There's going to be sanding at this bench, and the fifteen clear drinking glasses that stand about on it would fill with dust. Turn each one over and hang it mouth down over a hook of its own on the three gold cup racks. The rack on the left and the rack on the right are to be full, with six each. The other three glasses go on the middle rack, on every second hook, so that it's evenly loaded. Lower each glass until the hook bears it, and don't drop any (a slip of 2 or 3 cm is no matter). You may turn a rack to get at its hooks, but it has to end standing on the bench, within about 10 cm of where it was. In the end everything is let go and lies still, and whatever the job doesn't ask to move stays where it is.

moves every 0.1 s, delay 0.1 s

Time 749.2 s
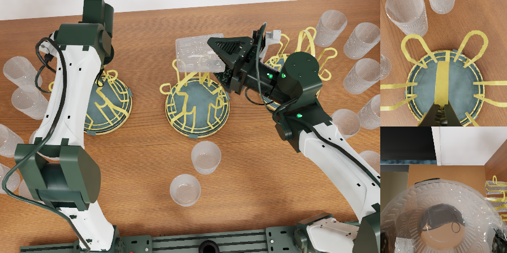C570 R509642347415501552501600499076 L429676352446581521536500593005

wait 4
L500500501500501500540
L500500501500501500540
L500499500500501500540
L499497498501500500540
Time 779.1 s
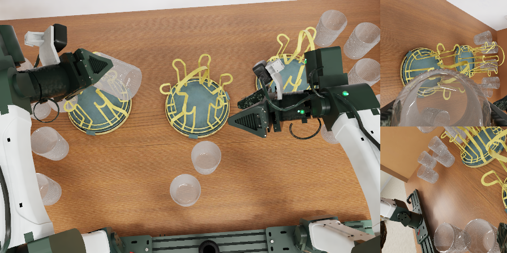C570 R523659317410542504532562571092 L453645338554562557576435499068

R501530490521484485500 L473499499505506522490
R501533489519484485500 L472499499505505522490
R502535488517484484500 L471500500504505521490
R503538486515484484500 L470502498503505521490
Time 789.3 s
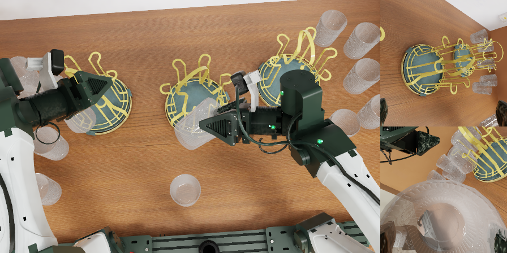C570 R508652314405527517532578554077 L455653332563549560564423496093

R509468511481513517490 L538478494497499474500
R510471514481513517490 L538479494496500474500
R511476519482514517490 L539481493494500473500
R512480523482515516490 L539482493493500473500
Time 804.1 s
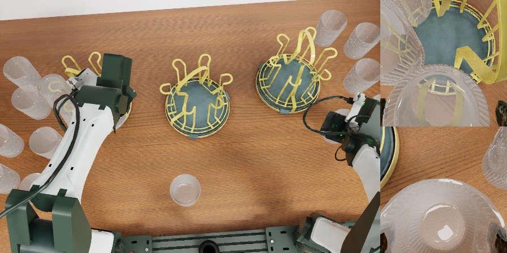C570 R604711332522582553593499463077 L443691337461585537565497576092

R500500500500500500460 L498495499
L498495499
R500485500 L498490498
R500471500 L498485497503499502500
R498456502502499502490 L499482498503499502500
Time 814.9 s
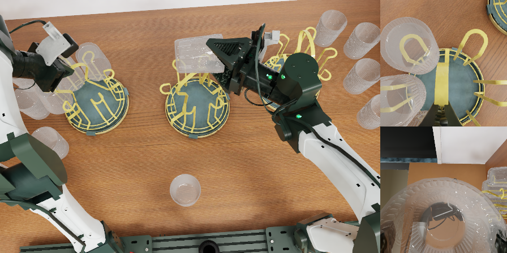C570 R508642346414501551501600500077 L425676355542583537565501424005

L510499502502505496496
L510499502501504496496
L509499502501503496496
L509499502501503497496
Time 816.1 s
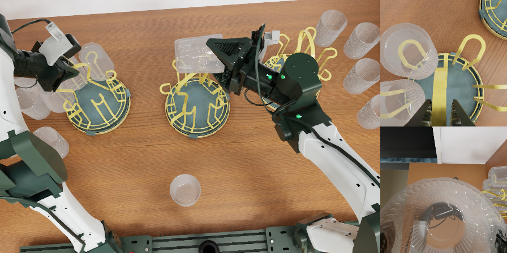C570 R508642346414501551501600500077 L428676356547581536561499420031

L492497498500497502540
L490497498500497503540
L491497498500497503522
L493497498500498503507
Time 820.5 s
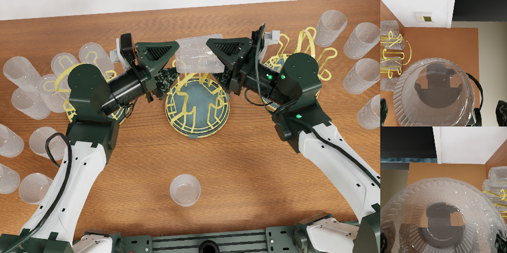C570 R508642346414501551501600500077 L496642343582500557500400500093

L512502511500499499500
L510500510
L507500508
L505500507
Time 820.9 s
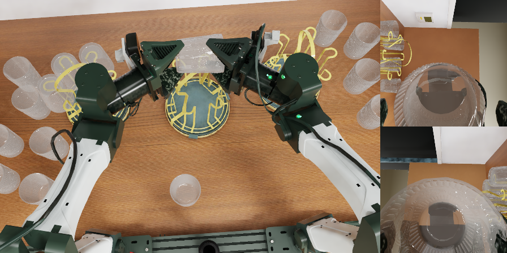C570 R508642346414501551501600500077 L497643344582500557499400500093

L506499506
L506500506
L506500506
L504500504
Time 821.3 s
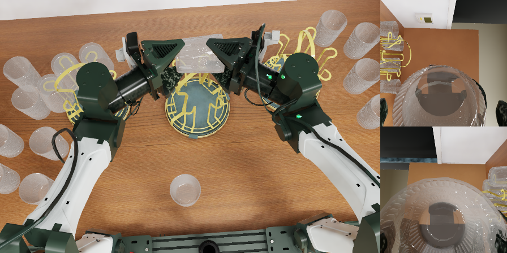C570 R508642346414501551501600500077 L498643345582500558499400501093

L502499502
L501498501
hold
hold
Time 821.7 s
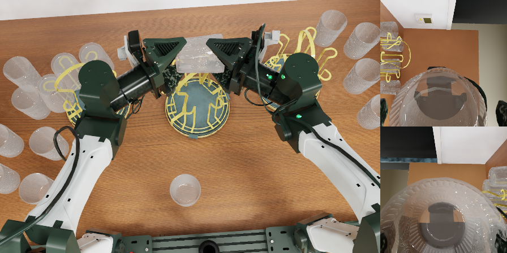C570 R508642346414501551501600500077 L499643346582499558499400500093

hold
hold
L500501500500500501460
L500501500500500501460
L500501500500500501460
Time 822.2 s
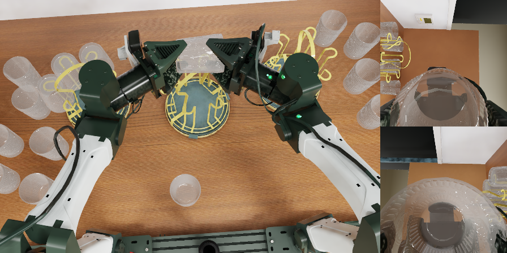C570 R508642346414500551501600501077 L499643346582500558499400501071

L500500500501500500460
L500500500501500500460
L500500500501500500460
hold
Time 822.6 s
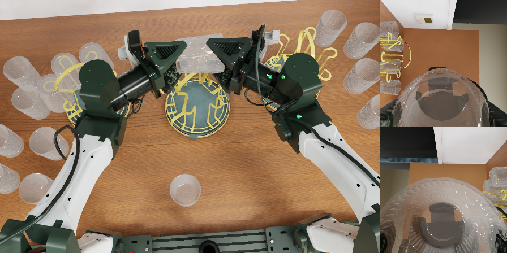C570 R508642346414500551501600501077 L499643346582500558499400501069

hold
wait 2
R499501500499500500516
R499501501499500500516
R500501501499500500514
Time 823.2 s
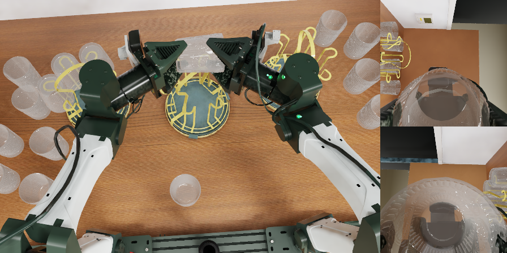C570 R508641346414500551501600501085 L499643346582500558499400500069

R500502501
R499502501 L500499498
R499502501 L500499498
R514503499 L487499496
R528504497500500499500 L474499494498500500490
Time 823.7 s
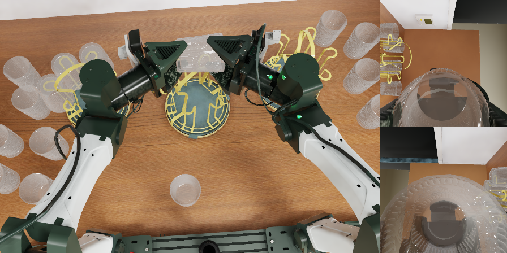C570 R509641346414500551501600501092 L499643346582500558500400499069

R539509493499501495500 L469497494498500505490
R543516490498502491500 L467494495497499510490
R542518488499502488500 L472489497501500514490
R539524488499501485500 L477472498508502515490
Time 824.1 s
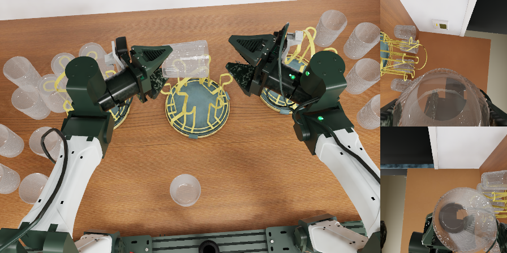C570 R523642345417508555506600496092 L489650346579516560507402516069

R538526489500502484500 L479465498512503516490
R538521491502502483500 L480466499512503517490
R538516492504502482500 L480471501510503517490
R539511494505501480500 L480475504509502518490
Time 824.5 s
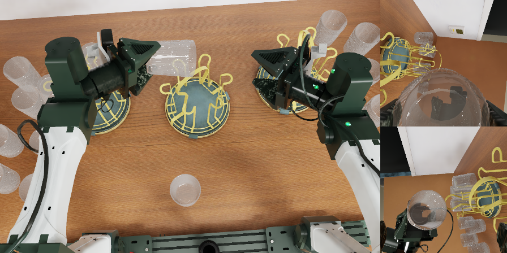C570 R535652342422525557519597484092 L483646346576527559521404517069

R534506496507501481500 L481482508508501517490
R535506497508501480500 L480487510506500518490
R537509497507501479500 L478488510504499519490
R534509499506502481500 L480487510504499517490
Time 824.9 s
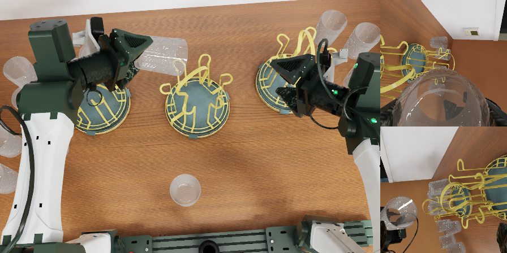C570 R547656339429540558535591479092 L478643347570541558538409517069

R535511501505502479500 L478487511505499517490
R538515500502503478500 L477489510503499518490
R535515502502503480500 L480491509503499516490
R538518503501504479500 L479491510503498517490
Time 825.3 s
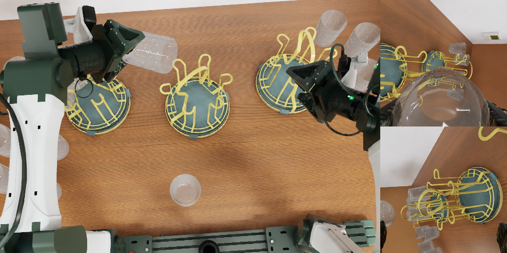C570 R557659337440552561550584478092 L472641349561554558554418519069

R541522501498505478500 L477492510501498518490
R536520502497504481500 L480492509501498515490
R538521502497504479500 L479494510501498516490
R541523500496505478500 L478496508499497518490
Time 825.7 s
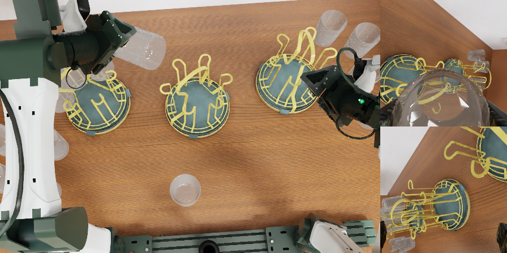C570 R568663336453563562563573473092 L466640352549565558567429522069

R537521500496505481500 L481496508499498515490
R539522499495505481500 L480498509500498516490
R542523498493506480500 L479500508498498518490
R538521498494505482500 L482500506498498515490
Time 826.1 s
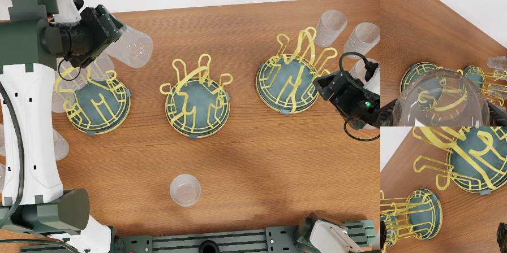C570 R578668335469572563573560467092 L460640354535574557577442526069

R540522497493505481500 L483503507499498516490
R543524496493506480500 L483506506498498517490
R541524496493505482500 L485507505498498516490
R542527495493505482500 L485511505497498517490
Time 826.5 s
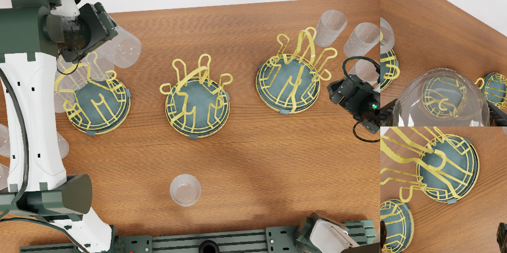C570 R589672335487578561580545461093 L455641356521580556585457530069

R544532494491506482500 L485514504497497517490
R541535492490506483500 L486514503497497517490
R541539490488506484500 L487517501496497517490
R543540489489506484500 L488522501495496517490
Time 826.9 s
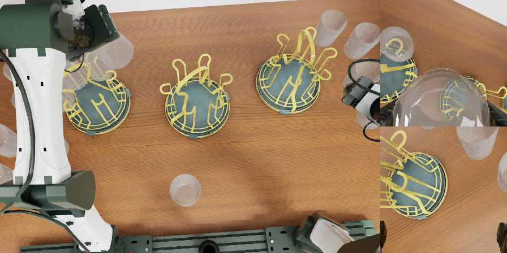C570 R602675335505580560584529455093 L452645358507584555591472532069

R543540488489506485500 L489523500495496517490
R531536487489504489500 L490517499496496513490
R526535489489503492500 L490514497497497511490
R523533492491503493500 L491513498498497509490
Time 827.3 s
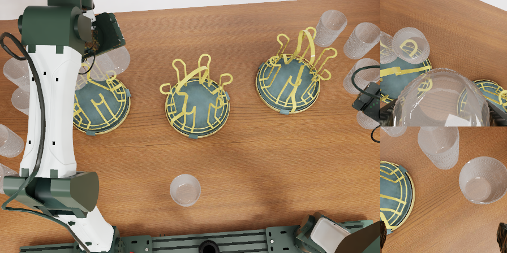C570 R614681334521580556585514449093 L450652359492586551593488535069

R522534493491503494500 L493513496498498508490
R517534492491503495500 L495508494499498507490
R515531492492502496500 L495503494500498506490
R512529491492502497500 L495498493501498505490
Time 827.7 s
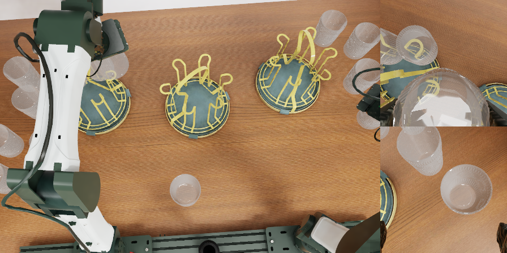C570 R620685335528579554584506447093 L449659360486587547593495536069

R511528491492502498500 L495495493502498504490
R510527491493502499500 L495494493502498504490
R509527491493502499500 L495493492502499504490
R509527491493502499500 L495491492502499504490
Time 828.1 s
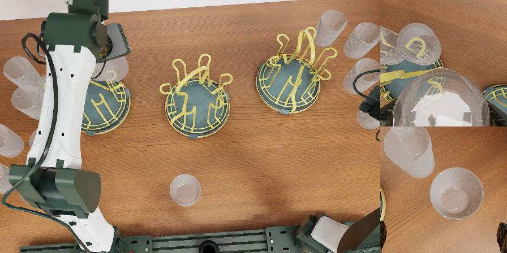C570 R623687335531579553584503445093 L449662360484587546593498537069

R507526491493501499500 L495490492502499503490
R505525491493501500500 L496488493503499503490
R502523491494501501500 L497488493503499502490
R501522492494501501500 L497487492503499502490
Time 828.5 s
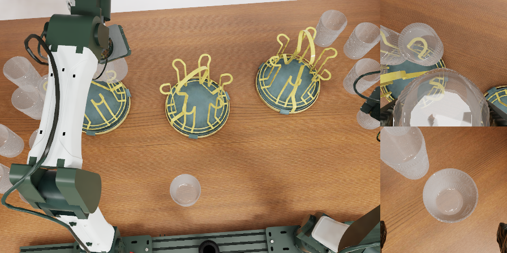C570 R624688335533579552584501445093 L449663360482587546593500537069

R501522492494501501500 L496487492503499501490
R501522492494501501500 L496486492503499501490
R501518493495501501500 L497488494
R501509495 L497493496
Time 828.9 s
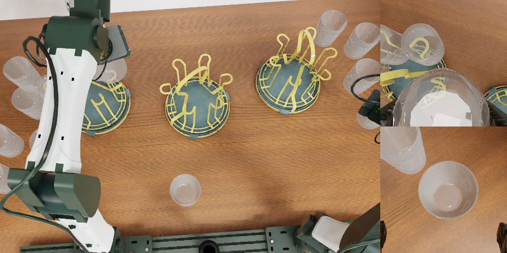C570 R624693333532582548583500444093 L448660358481586548593500537069

R501503498 L498500498
L499503500
L500503500
L500502500
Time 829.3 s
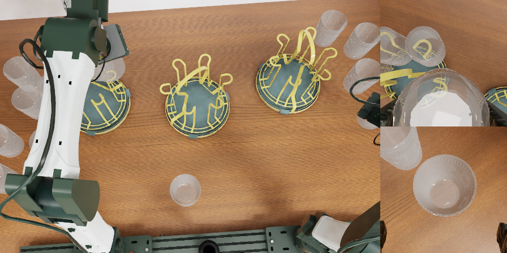C570 R625694332533582547583499444093 L448659358480585548593500537069

L500502500
L500502500
L500502500
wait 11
R503504503 L499507500
R505509507 L499514498499500499490
R506514508 L498520498499500498490
R506516508 L498518497
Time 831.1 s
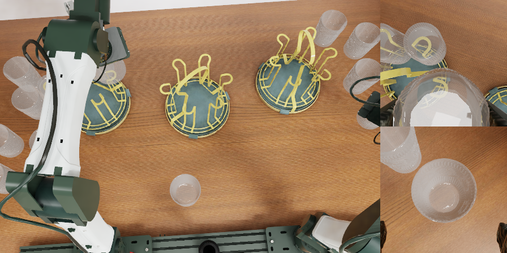C570 R626696334534581548583499444093 L448664358480587546593502537069

R506516507 L499512498501501496490
R506516507 L497509497501501495490
R505516507 L496511497502500495490
R504516508 L496517498502501494490
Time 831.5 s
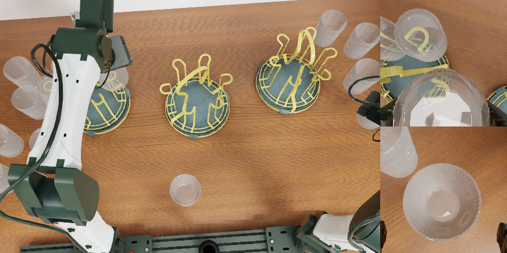C570 R628700337534581548583499444093 L447671358481588544593501537069

R504516508 L497521497501501494490
R504516508 L499521498501501493490
R502511505 L500510498502501495490
R502509505 L502508499503501496490
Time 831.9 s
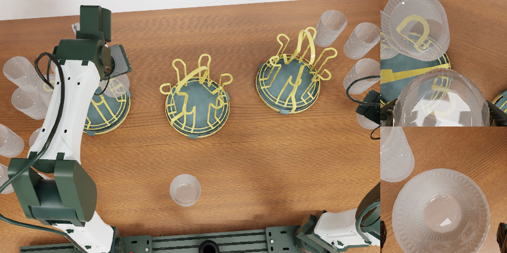C570 R630705339534582547583499444093 L446681358484589542592498538069

R503508506 L503508500503501496490
R503509506 L503510499503501497490
R502506505 L503505499503501497490
R502504505 L503503499503501497490
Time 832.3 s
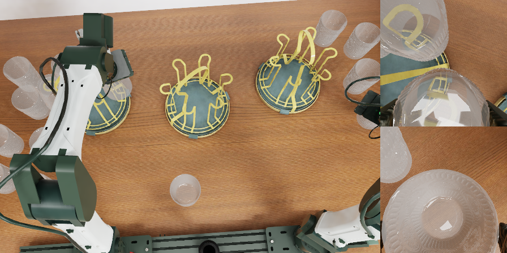C570 R631709341533582547583499444093 L446686359486589543593497538069

R502503505 L503501499503501498490
R502503505 L504502499503501498490
R502503505 L504502499503501498490
R502502505 L504502499503501498490
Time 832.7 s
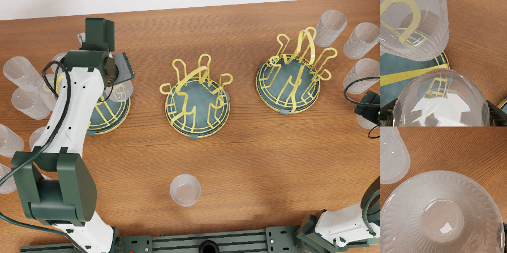C570 R631710341533582547583499444093 L446689359486589543593497538069

R502502505 L503502499
R503501506 L503504496
R502500505 L503504495
R502498505 L503504494
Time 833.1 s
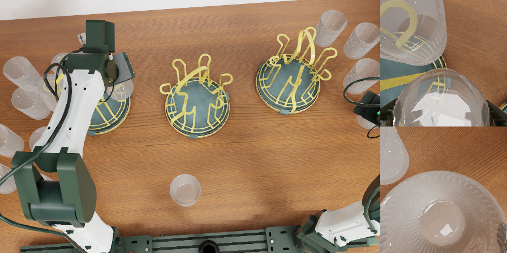C570 R632712342533582546583499444093 L446690360486588546593495537069

R502496505 L503503495
R502496505 L503504495
R502496505 L503503495
R502496505 L502504496
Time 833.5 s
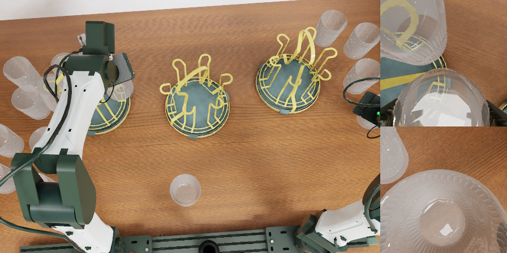C570 R632712342533582546583499444093 L446690360486587547593495537069

R502496505 L502503497
R502495505 L502503498
R502495505 L502503498
R502495504 L502503499
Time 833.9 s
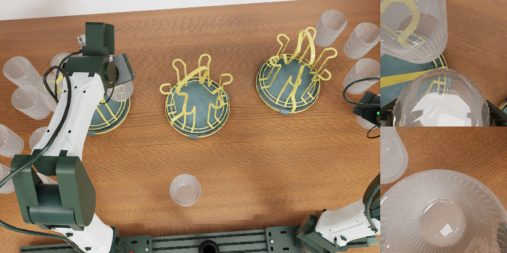C570 R632712342533582546583499444093 L446690359486587547593495537069

R501497502 L502503499
L501503499
L501503499
L501503499
L501503499
L501503499
L501503499
R500499501500500500460 L501503499499500500526
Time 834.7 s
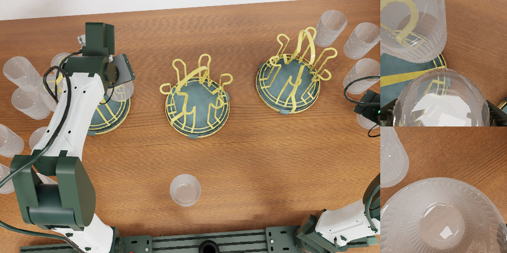C570 R632711343533582547583498444093 L447690359486587547593494537069

R500499501500500500460 L501503499499500500526
R500500500500500500460 L500502500499500500521
R500500500500500500460 L498495505
R500500500500500500460 L497494506502499502500
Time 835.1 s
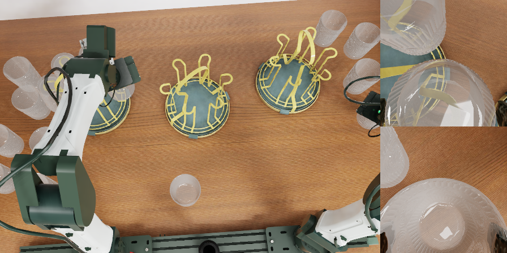C570 R632711343533582547583499444077 L448692357489589544593494536093

L497494506502499502500
R500486500 L498482503503499502500
R499471499 L499471500503499501500
R497451501502499502490 L500459496504499500500
R496431504506498502490 L501449494506499498500
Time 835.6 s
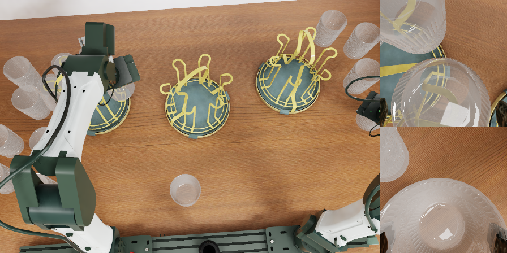C570 R630710340529587541583499444077 L448689356489590542593495537093

R489415509511496505490 L502443495509500492500
R482411510514495509490 L504439496512500486500
R473426508514495512490 L507448496512501484500
R468441507513495514490 L506458495510500483500
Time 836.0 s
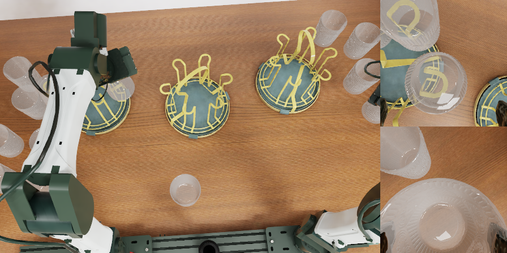C570 R627690341520587544585507447077 L449677355495589546593487535093

R464451505511495515490 L508465494508500484500
R472463505510497511490 L506472495507500488500
R470463506511497511490 L508471494508500488500
R462463504511496513490 L509469491508500486500
